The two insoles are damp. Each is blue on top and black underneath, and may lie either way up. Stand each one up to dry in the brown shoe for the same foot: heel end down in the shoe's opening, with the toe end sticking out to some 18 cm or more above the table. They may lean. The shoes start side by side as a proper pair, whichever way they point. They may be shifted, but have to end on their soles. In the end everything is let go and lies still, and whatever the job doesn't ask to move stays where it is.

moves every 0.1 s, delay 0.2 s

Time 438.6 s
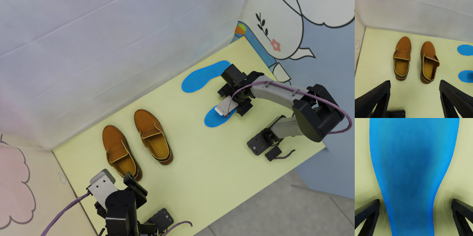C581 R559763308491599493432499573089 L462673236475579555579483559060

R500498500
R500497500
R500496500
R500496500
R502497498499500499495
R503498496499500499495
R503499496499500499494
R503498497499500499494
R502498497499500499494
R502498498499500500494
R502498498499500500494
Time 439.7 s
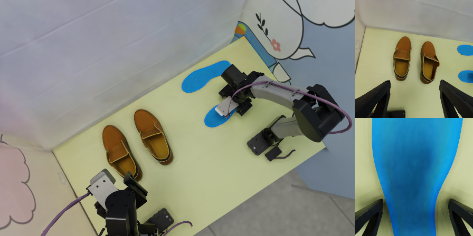C581 R560763307491599492432500573079 L462673236475579555579483559060

R502498498499500500494
R500500500500500500494
R500500500500500500494
R500500500500500500494
R500500500500500500494
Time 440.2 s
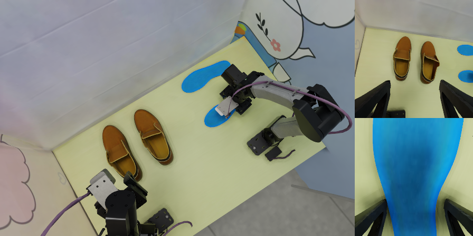C581 R560763307491599492432500573068 L462673236475579555579483559060

R500500500500500500494
R500500500500500500494
R500500500500500500494
R500500500500500500494
R500500500500500500495
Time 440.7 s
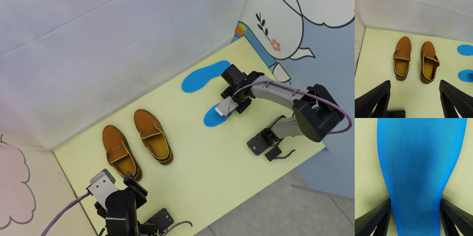C581 R560763307491599492432500573060 L462673236475579555579483559060

R499493499500500501495
R497486498500501501507
R488475493498502504500
R477466489497503508500
R469461484495505511500
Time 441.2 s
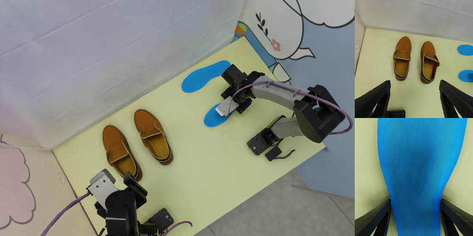C581 R560761307491599492432500573060 L462673236475579555579483559060

R474470484494505510500
R473474480492506510500
R469475477491507511500
R462471475490507514500
R466473481492507513500
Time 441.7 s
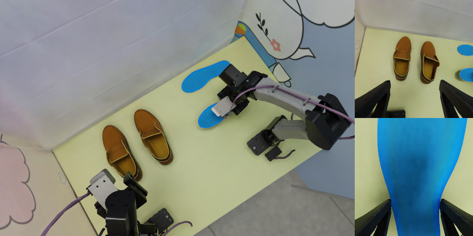C581 R551752302481598489434496575060 L462673236475579555579483559060

R465472481491507513500
R462472479490507514500
R456469476489507516500
R462472482491506515500
R460470483491506515500
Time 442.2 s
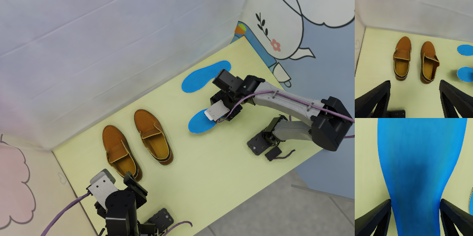C581 R540745294469593482439495579060 L462673236475579555579483559060

R457468482490506516500
R452465478489505518500
R459469482490504516500
R458468483490504516500
R456466482489504517500
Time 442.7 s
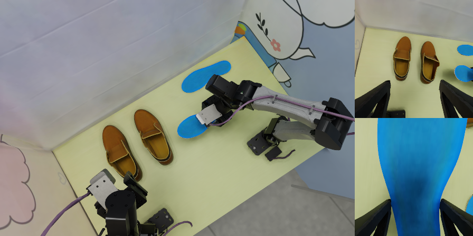C581 R529738287458587475443496582060 L462673236475579555579483559060

R451462478489503518500
R458467483490502516500
R457467483490502516500
R455465483489502516500
R450461479488502518500
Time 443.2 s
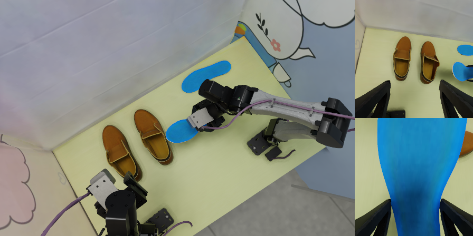C581 R518732281447579469446497584060 L462673236475579555579483559060

R456464483490501517500
R456462484490501517500
R454461483490501518500
R449457480489500519500
R457460483491500518500
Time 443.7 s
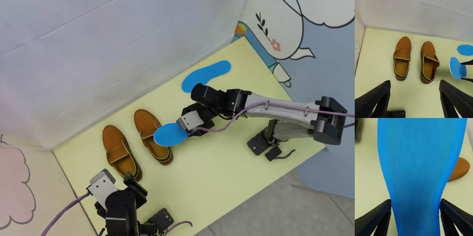C581 R506725275437569463448499586060 L462673236475579555579483559060

R456459484490500519500
R454458483490500520500
R449456480489499521500
R456458483491499519500
R456457482490498520500
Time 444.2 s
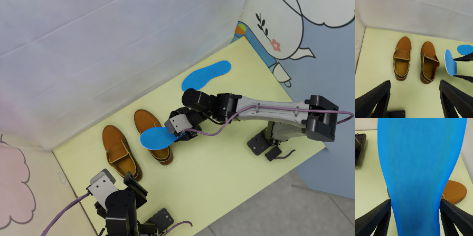C581 R493719270429556458450501586060 L462673236475579555579483559060

R455456480490498522500
R450456476489497523500
R459460479490497521500
R460461477489497522500
R459463474488496523500
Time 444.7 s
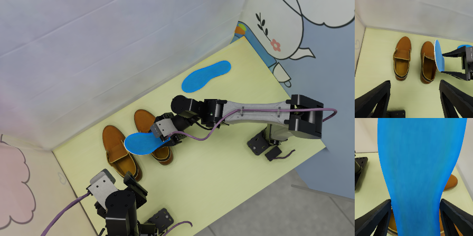C581 R479715263423542453449503586060 L462673236475579555579483559060

R456465469488495524500
R459471465487494523500
R464473464487493524500
R474471468489494522500 L497508505
R482468473491494519500 L494515511
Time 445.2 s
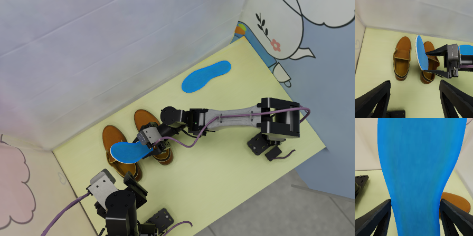C581 R466717254420525446445506584060 L462673236475579555579483559060

R489463483494496517500 L493522516
R492462489495497515500 L493521517
R494468493497498512500 L495516517
R495474493497498510500 L497510515503502500500
R495477493498498509500 L497507513503502500500
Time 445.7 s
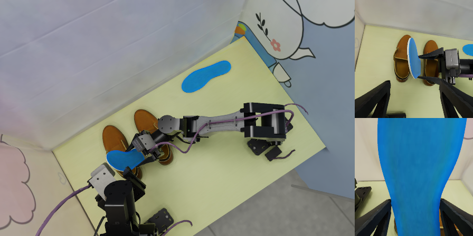C581 R462715249420515442443506582060 L460681239475581552578485561060

R495477493498498509500 L498506511503501500500
R496478493498498508500 L497507509
R496478493498498508500 L498508508
R496478493498498508500 L498506506
R496478493498498508500 L498506506
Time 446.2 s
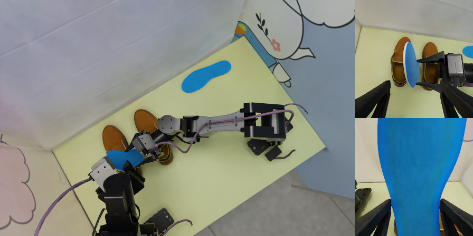C581 R462714249420514442443506582060 L459684243475580554578484560060

R496478493498498508500 L497505506
R496481494498498508500 L498504504
R497486496499498506500 L499503503
R499494499499499503500 L500502502
L500502501
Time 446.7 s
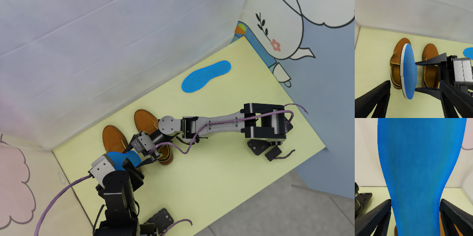C581 R461709247420508441441503581060 L458685244475580554578484560060

L500502501
L500503500
L499502500
hold
hold
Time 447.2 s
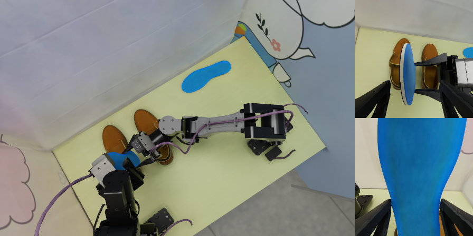C581 R461709247420507440440503580060 L458685245475580555579484560060

hold
hold
hold
hold
hold
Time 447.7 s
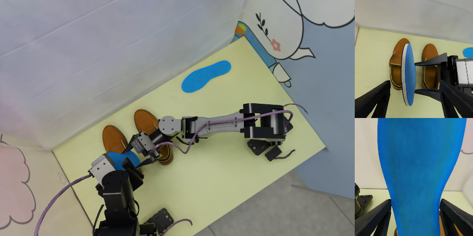C581 R461709247420507440440503580060 L458686245475580555579483560060

hold
L500500500500500500460
L500500500500500500460
L500500500500500500460
L500500500500500500479
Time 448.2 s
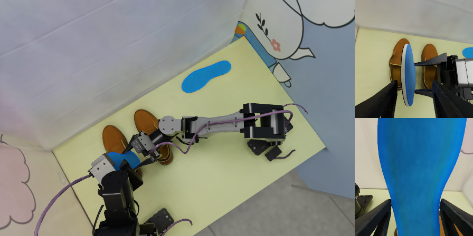C581 R461709247420507440440503580060 L458686245475580555579483559021

L500500500500500500491
hold
hold
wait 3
R500501500500500500530
R500501500500500500530
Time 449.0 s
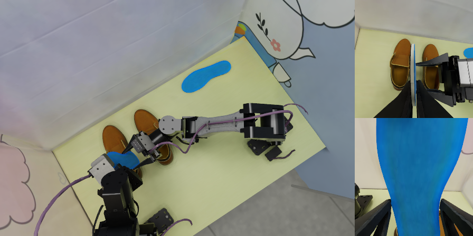C581 R461709247420507440440503580060 L458686245475580555579484560004

R500501500500500500518
hold
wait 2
R508500505
R516499512
R527498519
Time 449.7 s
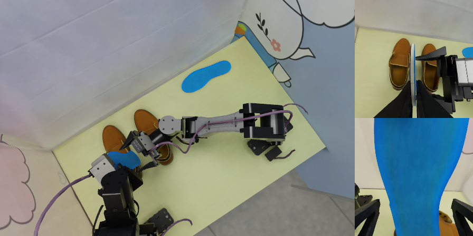C581 R461709247420507440440503580089 L458686245476580555579483559004

R533490525
R529478520501500505500
R524475513501499506500 L492499495498498502497
R519480508501498505500 L485498491497496503497
R515486504501498504500 L485498491497496503497
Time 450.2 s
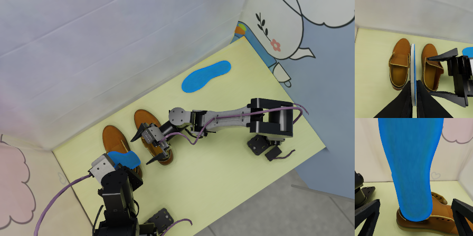C581 R470711255419509442442506581089 L458686245476580555579483559004

R510489502501498503500 L484498488496496504497
R507489502501499503500 L486498488496497505497
R506488501501499503500 L485498487496497505497
R505488501501500504500 L486498488497497505497
R505488501501500503500 L488498488497497505497
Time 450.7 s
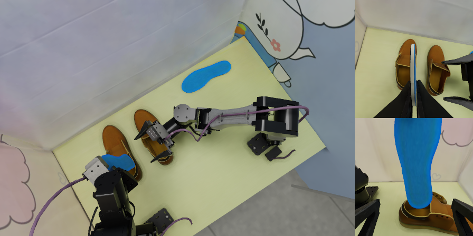C581 R473711256420509440440506580089 L453686242470580552576487564004

R505488501501500503500 L490498489497498504497
R505488501501500503500 L491501489497498504497
R505488501501500503500 L490504489497498503497
R505488501501500503500 L492505490497498503497
R505488501501500503500 L493504492497499503497
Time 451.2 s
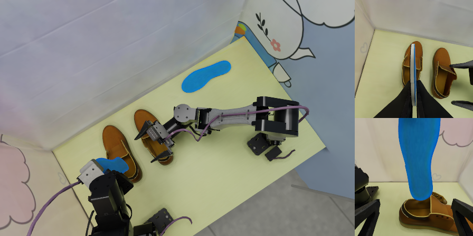C581 R473711256420509440440506580089 L450686240466580550574490566004

R505488501501500503500 L496502495497500502497
R504489501501500503500 L496501496
R502494501 L497501496
L497501497
R500503500 L497501497
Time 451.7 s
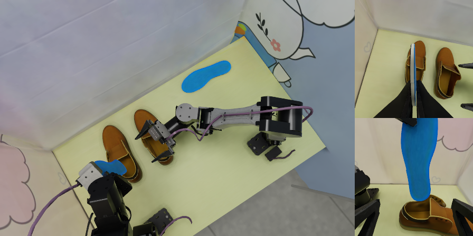C581 R474707256420506440440504580089 L449686239465580549574491567004

R500503500 L497501497
R500503500 L497501497
R500503500 L497501497
R500503500 L497501497
R500502500 L498501497
R500502500 L499501498
R500502500 L500501498
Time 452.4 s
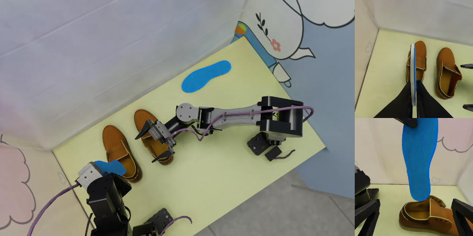C581 R474707256420506440440503580089 L448686238464580549574492567004

R500502500
hold
hold
hold
hold
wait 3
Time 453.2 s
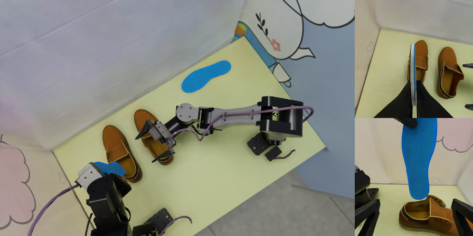C581 R474708256420506440440503580089 L448687238464580547574493567004

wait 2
L501504500500499501497
L502510499499499502497
L502524499
L501535499
L495536498503498501497
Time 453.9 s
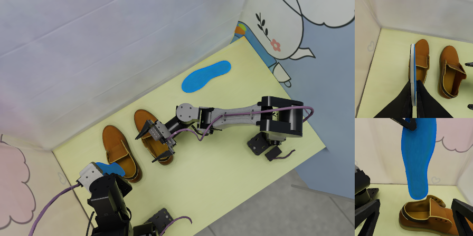C581 R474708256420506440440503580089 L449690237463581545574497567004

L492529500505498501497
L491521501506499500497
L491517502505500500497
L495512503504501500497
L499511504503502500497
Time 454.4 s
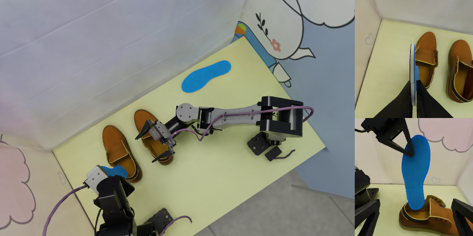C581 R474708256420506440440503580089 L446703234461581544572497570004

L500511504502502499497
L500512502
L500511502
L501511501
L501511501
